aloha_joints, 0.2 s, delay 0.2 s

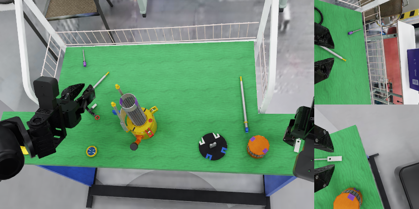R joints -63 -69 81 -81 33 -57 61, 394 -415 73, -1 -6 -100, 28 96 -6, 27. L joints -7 40 -29 -117 59 40 42, 536 188 94, 82 -6 -57, -10 -99 -4, 21. Camera 160 -200 874, 38 19 -91, 10 -98 -16
[-0.125, 0.695, -0.503, -2.040, 1.028, 0.695, 0.726, 0.22, -1.092, -1.212, 1.405, -1.420, 0.581, -0.988, 1.068, 0.29]

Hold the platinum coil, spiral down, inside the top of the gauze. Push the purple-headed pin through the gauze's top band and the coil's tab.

[-0.187, 0.485, -0.514, -1.791, 0.917, 0.572, 0.854, 0.24, -1.088, -1.211, 1.405, -1.424, 0.600, -1.001, 1.061, 0.28]
